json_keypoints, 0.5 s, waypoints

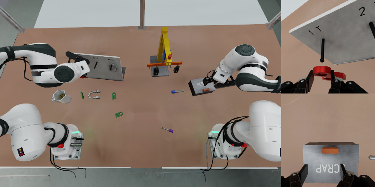R 328 -453 122, 1 -3 -100, -18 98 -3, 68. L 395 444 199, 53 30 -79, -20 -86 -46, 37. Camera -53 19 935, 36 1 -93, -1 -100 -1
{"right": {"points": [327.3, -450.2, 241.7, 335.7, -496.7, 123.0, 320.2, -410.3, 120.5]}, "left": {"points": [331.6, 407.8, 294.0, 389.2, 419.4, 185.5, 400.6, 468.9, 212.0]}}

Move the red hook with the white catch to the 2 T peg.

{"right": {"points": [327.4, -450.2, 241.7, 335.8, -496.7, 123.0, 320.4, -410.2, 120.5]}, "left": {"points": [332.7, 407.1, 297.8, 393.8, 433.9, 197.6, 397.9, 451.2, 206.7]}}
